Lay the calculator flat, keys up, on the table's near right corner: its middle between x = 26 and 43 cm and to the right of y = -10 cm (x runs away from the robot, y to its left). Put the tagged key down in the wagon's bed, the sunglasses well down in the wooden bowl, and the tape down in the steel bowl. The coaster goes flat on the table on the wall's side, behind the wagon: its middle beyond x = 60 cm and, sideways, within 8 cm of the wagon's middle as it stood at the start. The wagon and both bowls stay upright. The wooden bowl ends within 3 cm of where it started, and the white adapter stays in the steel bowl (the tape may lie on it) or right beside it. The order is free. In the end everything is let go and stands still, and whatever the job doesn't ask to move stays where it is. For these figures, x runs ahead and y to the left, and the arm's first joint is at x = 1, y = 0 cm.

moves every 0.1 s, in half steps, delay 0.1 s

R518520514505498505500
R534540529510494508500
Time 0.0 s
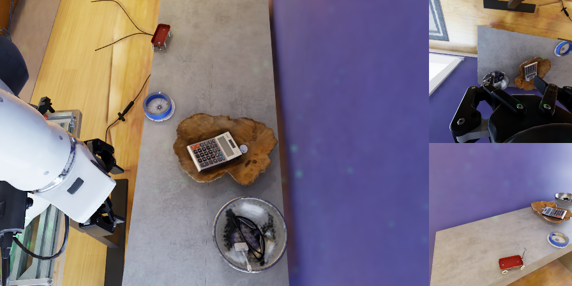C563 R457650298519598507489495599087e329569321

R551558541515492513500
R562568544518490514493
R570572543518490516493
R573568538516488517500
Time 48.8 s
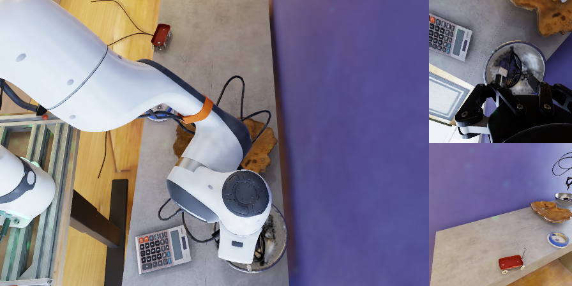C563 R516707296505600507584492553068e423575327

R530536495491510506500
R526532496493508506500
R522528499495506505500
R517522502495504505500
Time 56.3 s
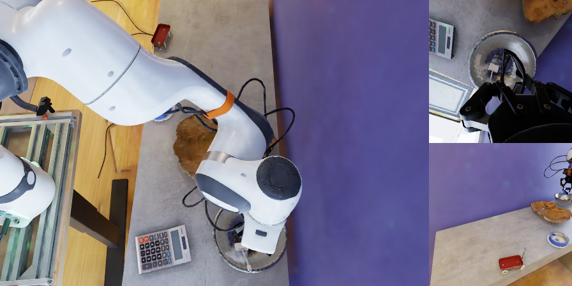C563 R527709297503600503588496547050e430581331

R481502498494504508490
R487500497494504508490
R489496497495504505490
R490496494495504505490
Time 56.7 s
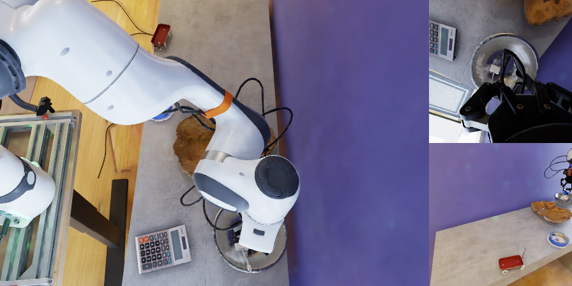C563 R526710298502600503588497547050e430581331

R490496494495504505490
R490496494495504505490
R490496494495504505490
R490496494495504505490
R491496496495502505490
R494498499
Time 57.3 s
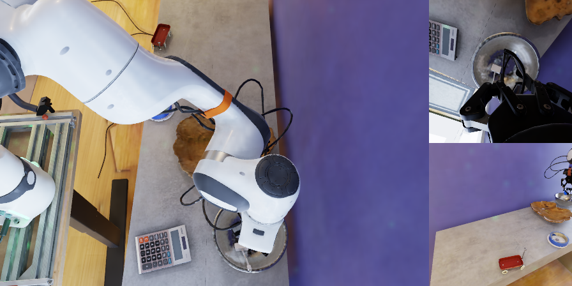C563 R525709297501600501589499546050e430581331

hold
hold
hold
hold
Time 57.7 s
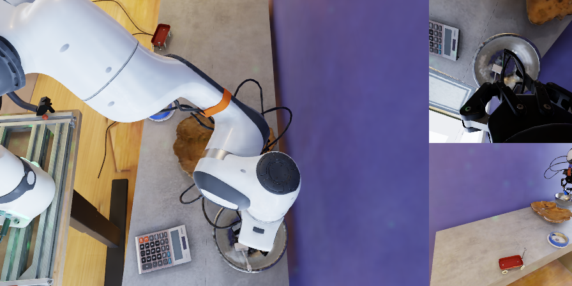C563 R524709297500600500589500546050e430581332

hold
hold
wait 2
R490500527
R478502555
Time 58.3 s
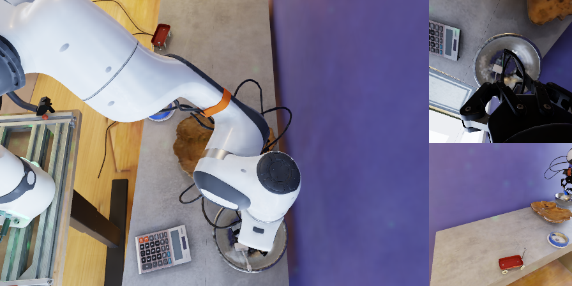C563 R524709297500600500589500546050e429581332

R468502580
R472500569
R470498569
R467498568
